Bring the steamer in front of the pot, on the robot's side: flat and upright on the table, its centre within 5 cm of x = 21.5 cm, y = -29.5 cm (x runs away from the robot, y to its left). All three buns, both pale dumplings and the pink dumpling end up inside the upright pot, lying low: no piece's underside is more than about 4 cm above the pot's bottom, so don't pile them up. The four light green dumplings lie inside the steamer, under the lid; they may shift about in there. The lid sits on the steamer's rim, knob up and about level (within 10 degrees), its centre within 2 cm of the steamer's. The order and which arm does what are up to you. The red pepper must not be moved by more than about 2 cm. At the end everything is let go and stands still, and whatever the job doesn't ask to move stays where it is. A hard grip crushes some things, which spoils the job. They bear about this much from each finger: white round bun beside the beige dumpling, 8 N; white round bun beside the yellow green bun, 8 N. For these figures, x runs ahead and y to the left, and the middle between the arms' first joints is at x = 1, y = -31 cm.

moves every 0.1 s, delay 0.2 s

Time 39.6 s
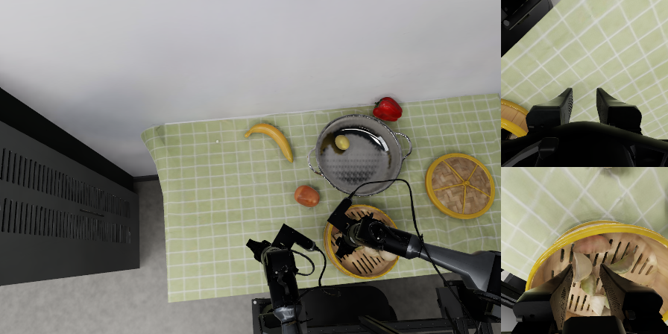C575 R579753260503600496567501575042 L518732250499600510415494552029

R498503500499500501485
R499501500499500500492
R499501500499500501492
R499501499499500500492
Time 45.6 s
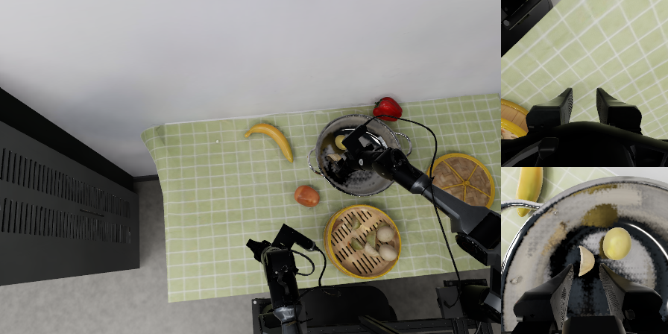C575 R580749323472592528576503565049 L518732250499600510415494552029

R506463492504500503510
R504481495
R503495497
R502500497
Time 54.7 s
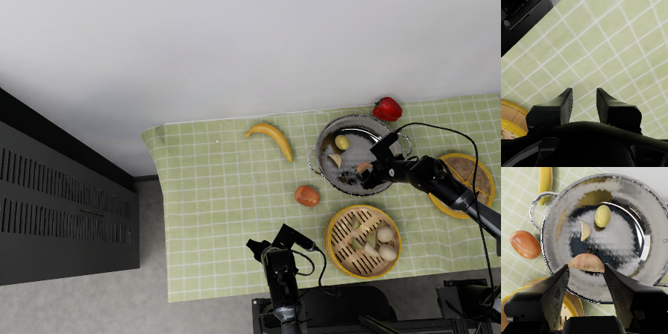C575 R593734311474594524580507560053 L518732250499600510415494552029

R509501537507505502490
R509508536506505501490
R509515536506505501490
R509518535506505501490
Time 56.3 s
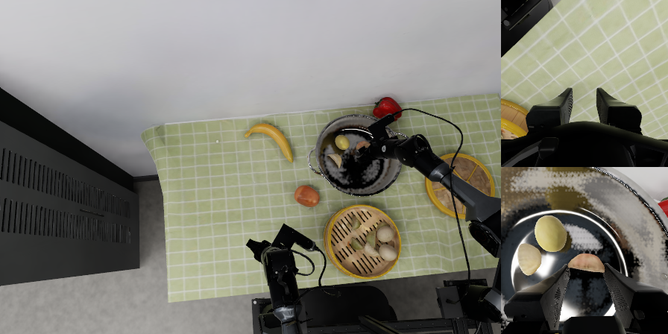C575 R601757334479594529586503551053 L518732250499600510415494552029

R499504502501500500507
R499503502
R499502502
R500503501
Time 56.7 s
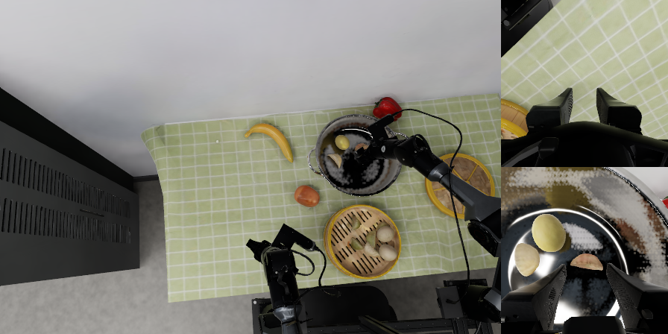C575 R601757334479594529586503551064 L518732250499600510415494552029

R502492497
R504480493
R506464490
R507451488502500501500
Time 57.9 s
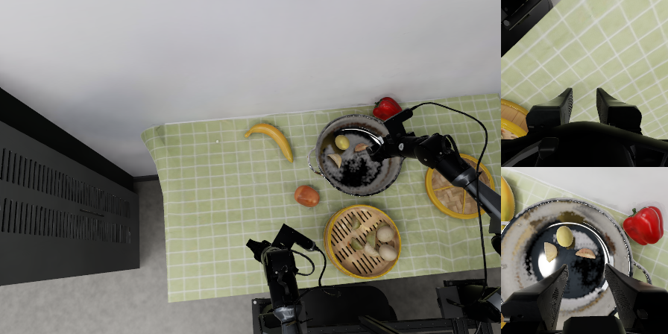C575 R603737331478592532586503551058 L518732250499600510415494552029

R500495498
R500496499
R499497499
hold
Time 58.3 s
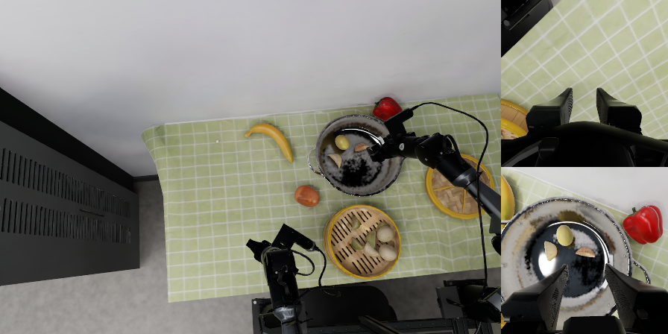C575 R604736330478592532586503551058 L518732250499600510415494552029

hold
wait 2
R495500490499498500500
R484502463496494497500
R474504425492488493500
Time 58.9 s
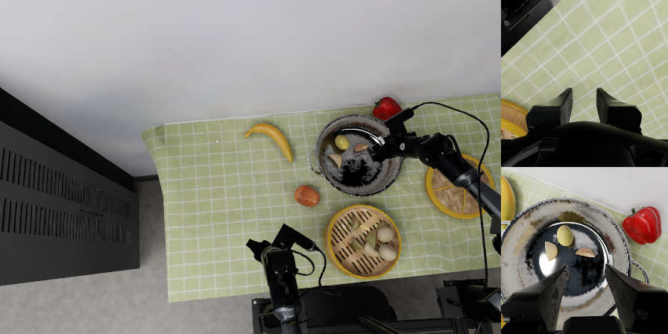C575 R603735330478592532586503551058 L518732250499600510415494552029

R469508386487483489500
R480509361486480484500
R500510353487479481500
R522510361490479479500
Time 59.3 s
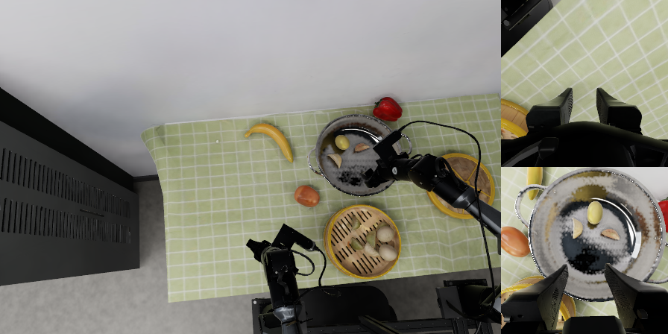C575 R594735299482597518576502565058 L518732250499600510415494552029

R537510382493481480500
R542509410496485482500
R535508444498490487500
R522506474500496492500
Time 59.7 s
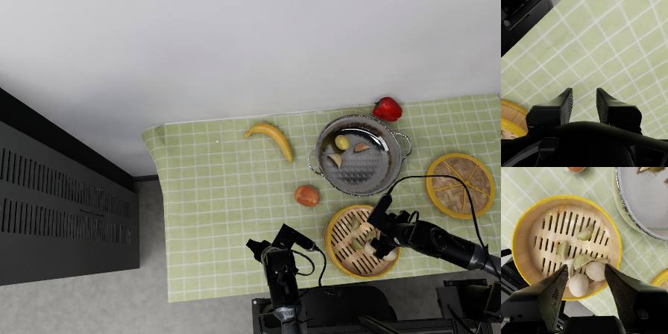C575 R600737256498600506557496582058 L518732250499600510415494552029

R511504492501499496500
R506504499501501497500
R505504500
R505504500
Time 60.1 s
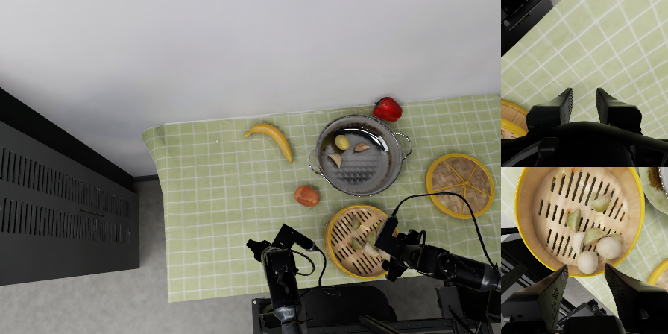C575 R604737250503600505553494584058 L519732250499600510415494552029

R505504500
R505504500
R503503500
R502502500
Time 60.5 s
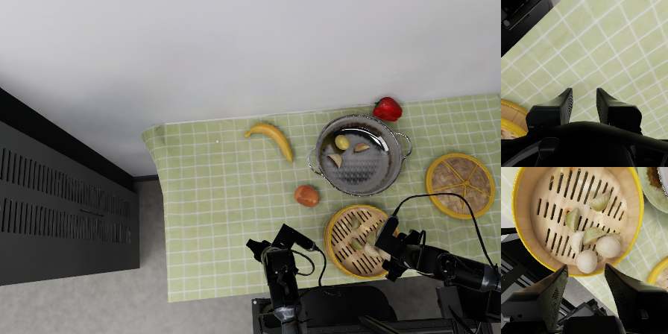C575 R605737250504600506554493584058 L518732250499600510415494552029

hold
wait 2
R503510499498499497500
R506519498496499493500
R507525499495499492500
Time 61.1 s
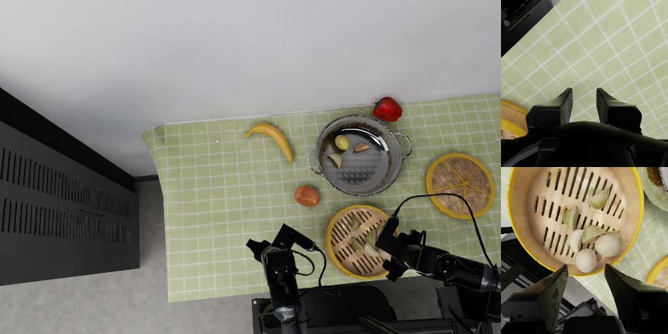C575 R606738250505600506554492584058 L519732250499600510415494552029

R506526499496499493500
R504525500496500495500
R502524501497500497500
R500519502
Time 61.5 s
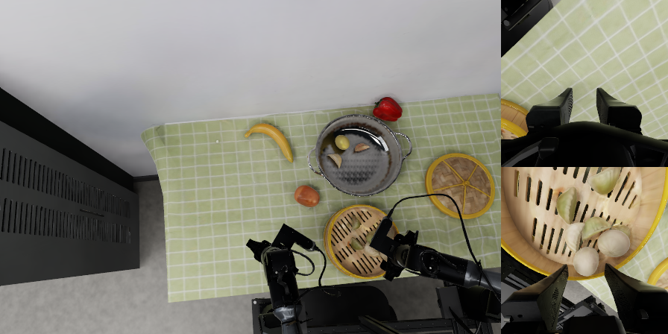C575 R610747248517599501552490585058 L519732250499600510415494552029

R498515502
R498509502
R498505502
R498503502
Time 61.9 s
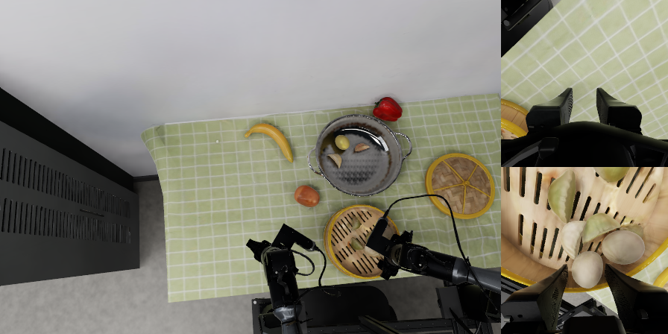C575 R610752249518598500552490585057 L519732250499600510415494552029

R499502502
R499502502
R499501501
R499501500499500501495
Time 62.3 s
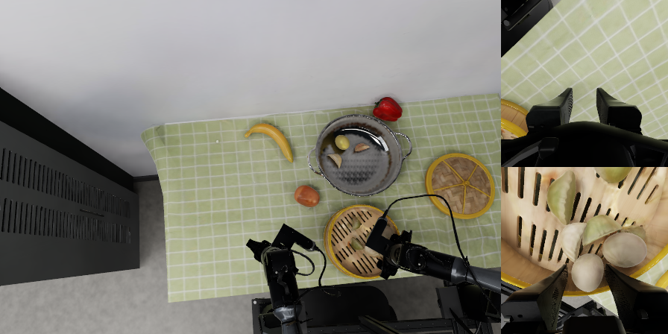C575 R609752249517599500552491585057 L519732250499600510415494552029

R499501500499500500495
R499500499499500500495
R499500499500500500495
R499499499500500501495
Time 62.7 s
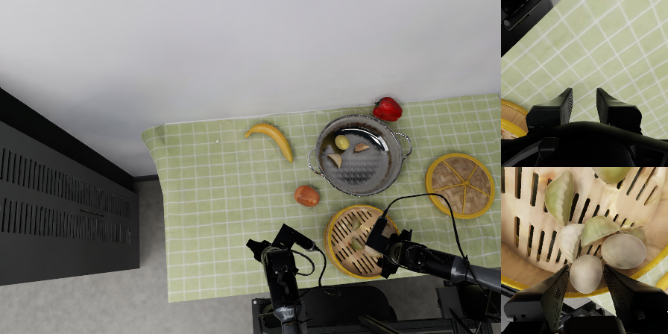C575 R610753249517599500552491585052 L519732250499600510415494552029

R499499500500500501495
R499499500500500500495
R499499500500500500495
R499499500500500500495
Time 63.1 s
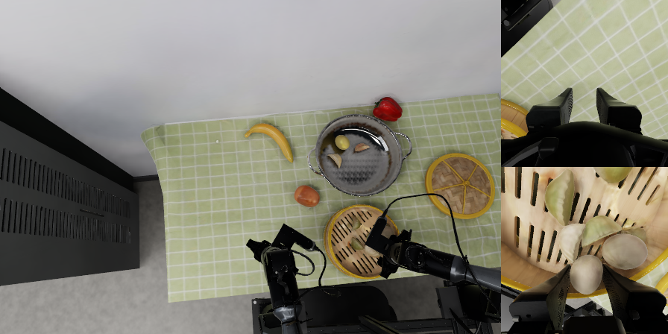C575 R610753249517599500552491585045 L519732250499600510415494552029

hold
hold
hold
hold
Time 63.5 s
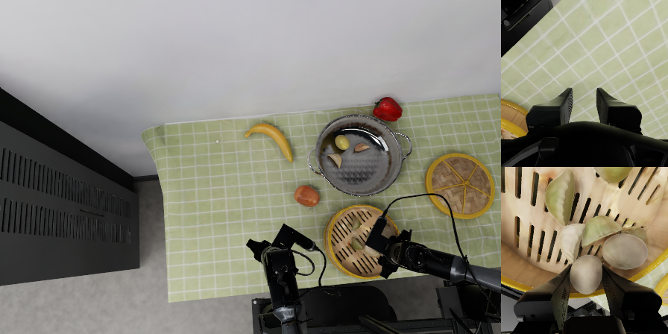C575 R609753249517599500552491585041 L519732250499600510415494552029

hold
R498488500
R497475499
R497465500501500503500
R497459502503500505500
R497457506506500511500
R498457509508500515500
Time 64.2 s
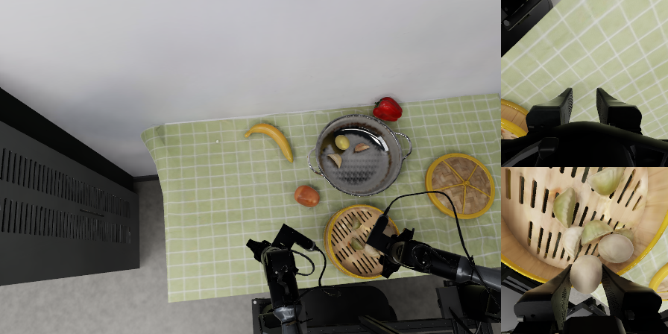C575 R608744250514599501553492584041 L519732250499600510415494552029

R499470507507500512500
R501485505504499506500
R503497504
R503500504
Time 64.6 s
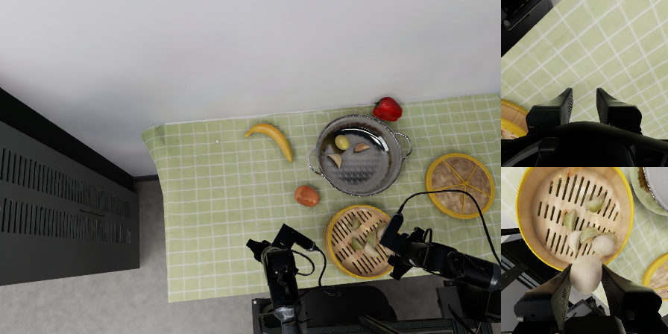C575 R606733251501600506554494584041 L519732250499600510415494552029

R502500504
R502500503
R502500503
R501500502
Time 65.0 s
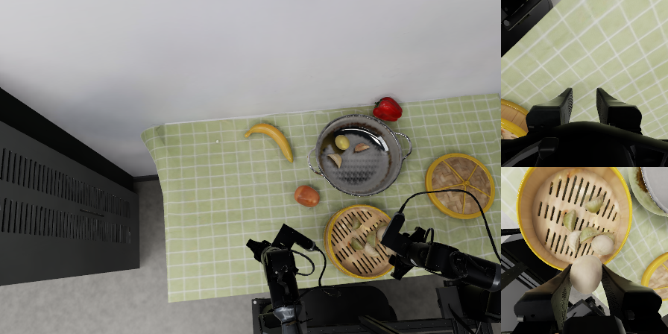C575 R607733251501600506554494584041 L519732250499600510415494552029

hold
hold
hold
hold
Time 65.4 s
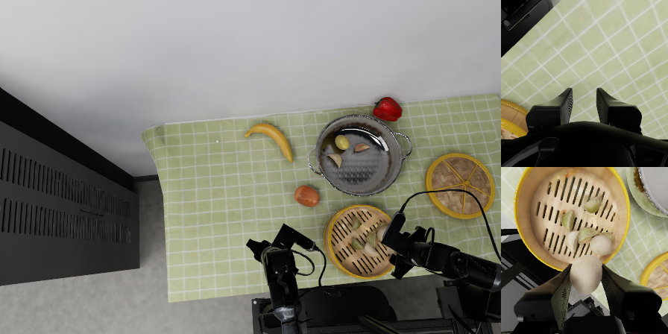C575 R607733252501600507553493584041 L519732250499600510415494552029

R495499514501502502500
R491499529502504505500
R490499526502504504500
R487500530502504505500
R486500534502504505500
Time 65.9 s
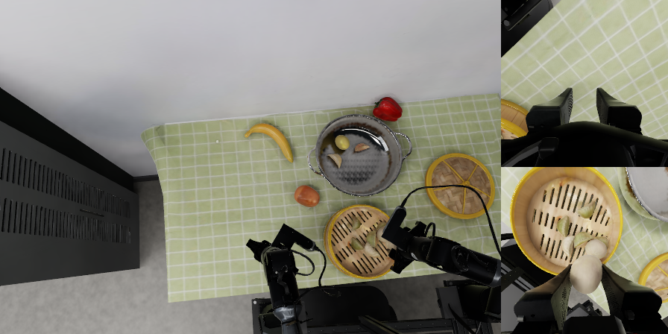C575 R606733258498600509557494582041 L519732250499600510415494552029

R484500541502505506500
R487500529501504505500
R486500528501504505500
R485500531501505506500
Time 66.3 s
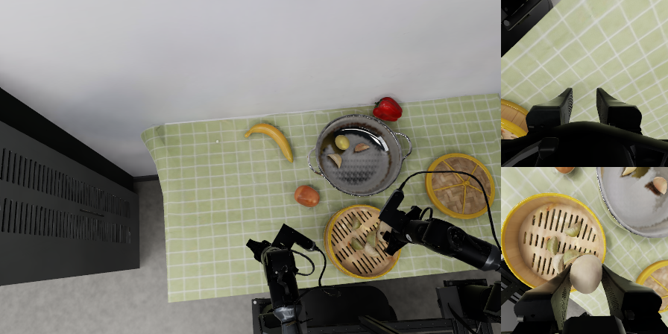C575 R602732270494599513561494579041 L519732250499600510415494552029

R482500539501506507500
R486501528501504505500
R485501528501504506500
R484500531501504506500
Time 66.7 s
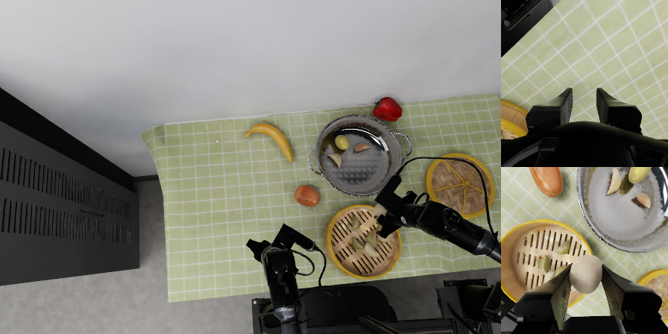C575 R599732281489598516565495576041 L519732250499600510415494552029

R482499539501506507500
R486500528500504506500
R486501529500505506500
R484502532501505507500
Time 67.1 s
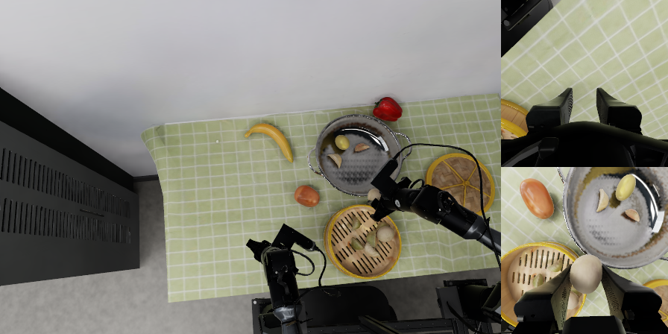C575 R595732291485597519569497573041 L519732250499600510415494552029

R481502539502506508500
R485502528501504506500
R486510526499504505500
R486518527498504504500
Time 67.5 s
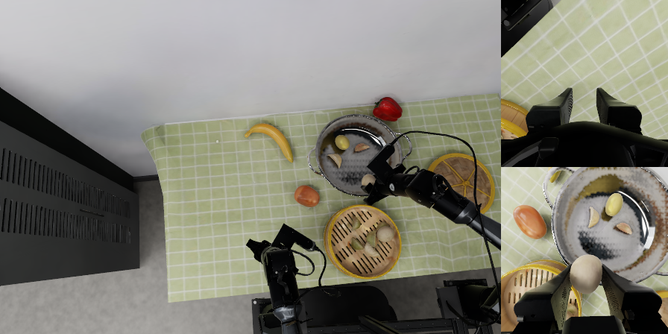C575 R592733302481596522573499569041 L519732250499600510415494552029

R487519524498504503500
R490527518496503500500
R491533513494501498500
R493527508494501498500
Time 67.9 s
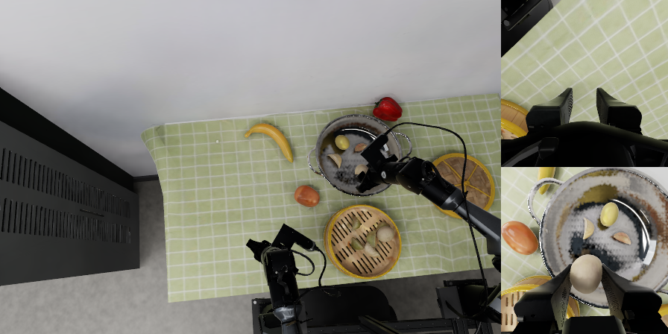C575 R589739310480596521575501566041 L519732250499600510415494552029

R496531504493500497500
R497535502493501496500
R497532501494501497500
R498528499495501498500
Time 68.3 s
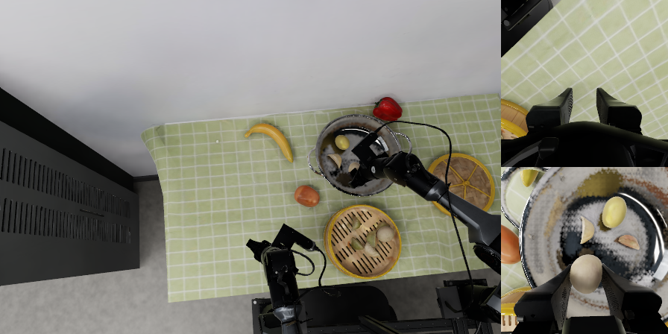C575 R588749313484597516575501566041 L519732250499600510415494552029

R498516498497501499500
R497506499
R496501500499501501515
R496500500499501502515
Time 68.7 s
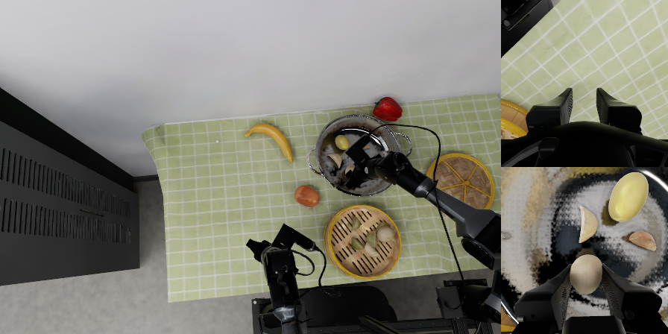C575 R589756312487598513575501566041 L519732250499600510415494552029

R496501499499501502508
R497502499
R498501499
hold
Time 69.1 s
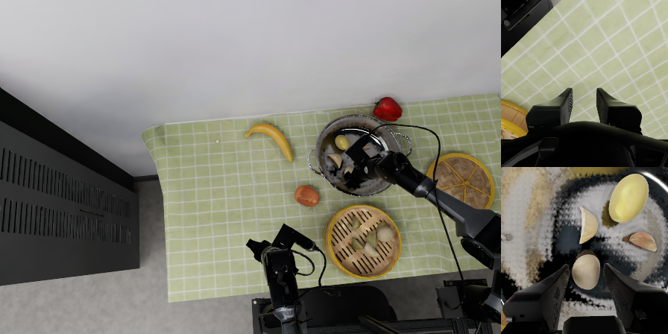C575 R588756312486598512575502566055 L519732250499600510415494552029

R501484497
R504467495
R506445493505500504506
R507429492510500508506
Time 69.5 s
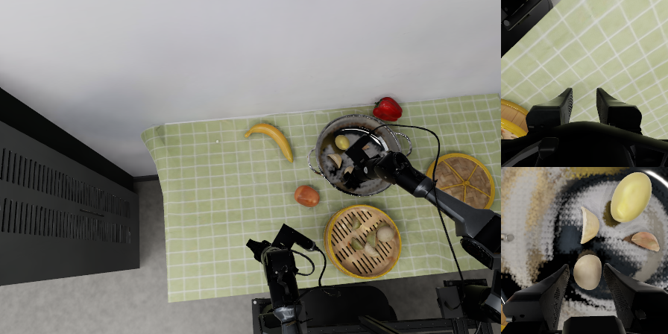C575 R588754312485598512576503565055 L519732250499600510415494552029

R506447494508500507500
R503473496505500504500
R502494498
R502502497
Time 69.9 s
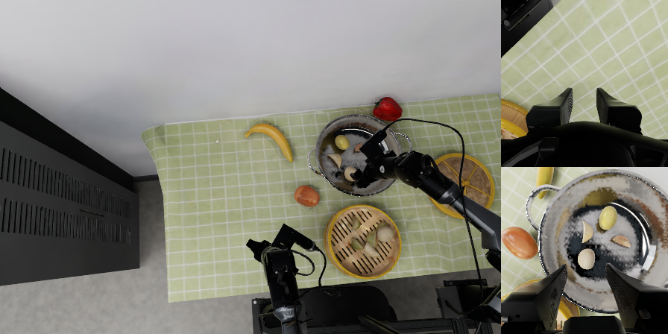C575 R589735311478595521575503566060 L519732250499600510415494552029

R501501498
R501500498
hold
hold
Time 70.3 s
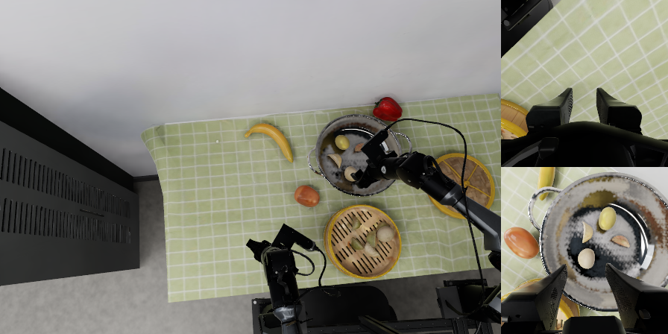C575 R589736311479596520575503566060 L519732250499600510415494552029

R500498500
R500498500
hold
hold
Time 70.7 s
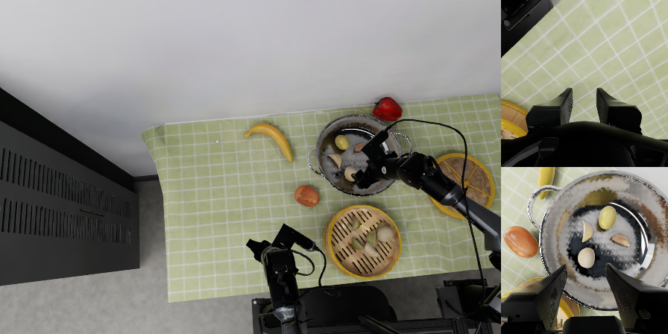C575 R589736310479596520575503566060 L519732250499600510415494552029

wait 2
R500500495500498499500
R500500482501493496500
R501500463502486491500
R503501443504478487500
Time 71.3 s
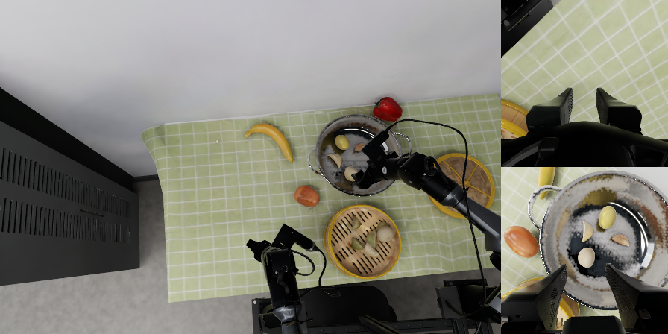C575 R590736309479596520575503566060 L519732250499600510415494552029

R509502429505471483500
R518503423507467481500
R527504424508464481500
R533505429509464481500
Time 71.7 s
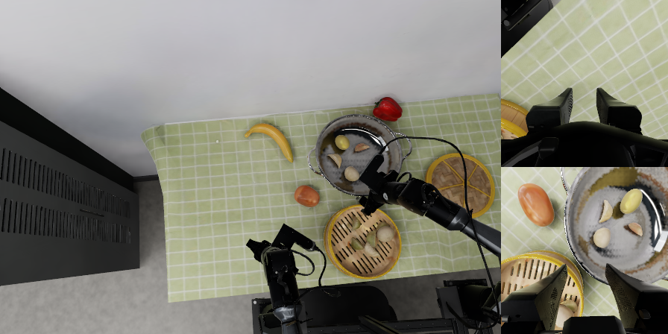C575 R592736287489598519554489584060 L519732250499600510415494552029

R536506439509465482500
R535506451508468484500
R531505464507474487500
R521504478505482491500
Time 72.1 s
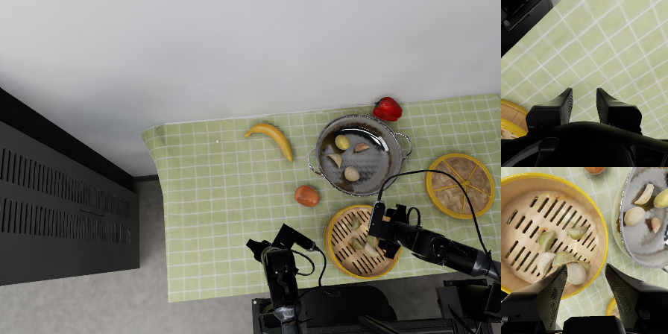C575 R603738264500597525515475596060 L519732250499600510415494552029

R511502490503490495500
R504501498502495498500
R501501500501497499500
hold
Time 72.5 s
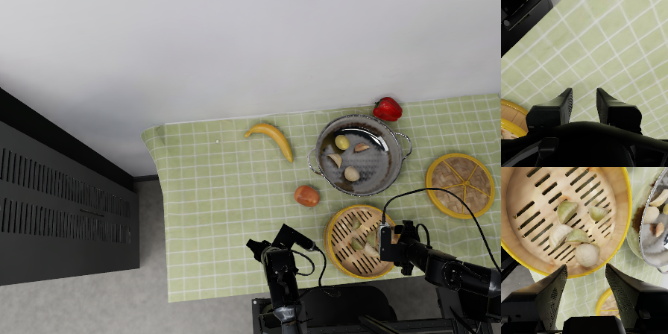C575 R608738258502596529501471596060 L519732250499600510415494552029

hold
hold
hold
R500508504
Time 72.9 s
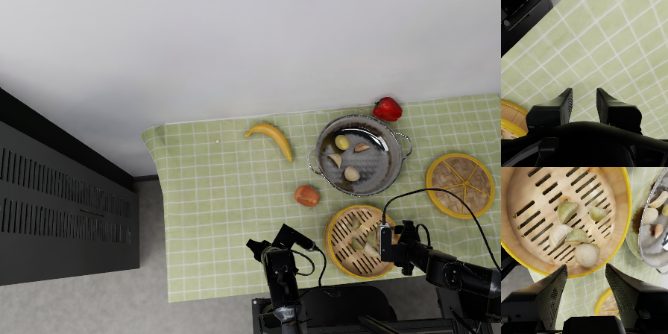C575 R608738259501596530499470596060 L519732250499600510415494552029

R499516508499498498500
R498522510
R499526510
R501525510
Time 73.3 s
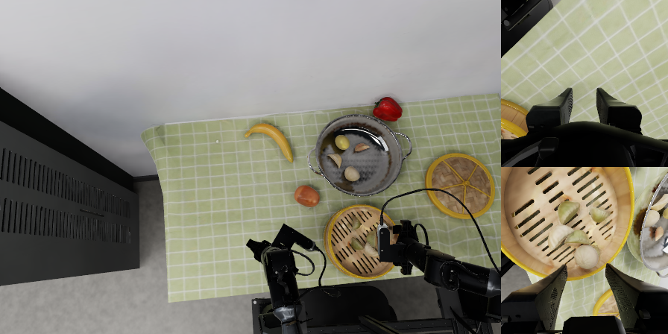C575 R608741260501596529496471596060 L519732250499600510415494552029

R501524510
R501519508
R501515506
R501510505
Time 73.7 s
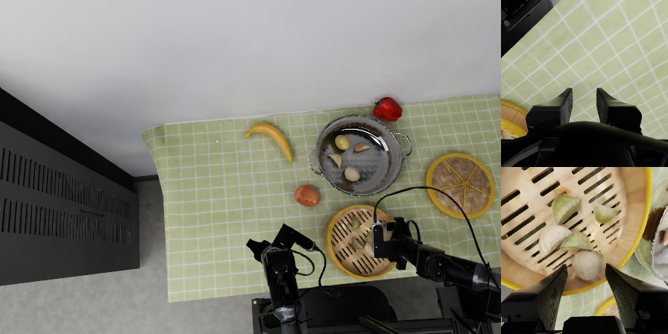C575 R608748262502596529494471595060 L519732250499600510415494552029

R501507504499503500500
R502505503499503500500
R502504502
R502503502
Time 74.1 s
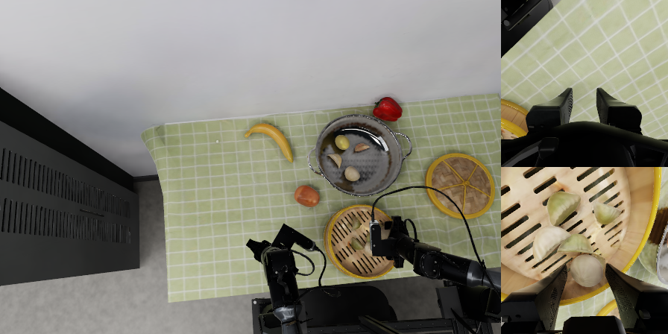C575 R607750263501596529494471595060 L519732250499600510415494552029

R502504502
R502503501500502500495
R501502500500502500495
R500501500500501500495
R500500500500500500495
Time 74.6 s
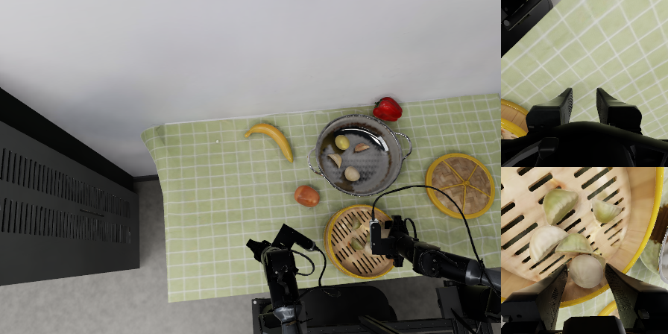C575 R608751263502596529496471596056 L519732250499600510415494552029

R500500500500500500495
R500499500500500500495
R500499500500500500495
R500499500500500500495
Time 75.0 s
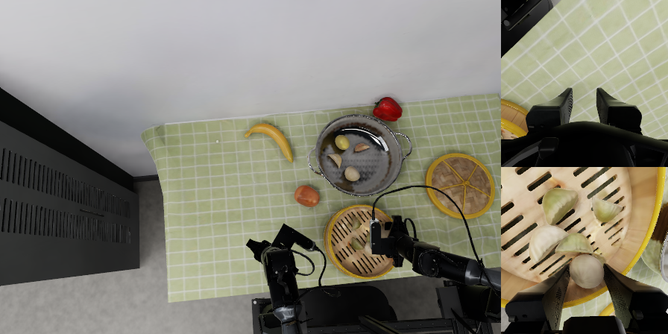C575 R608751263502596529497471596050 L519732250499600510415494552029

hold
hold
hold
hold
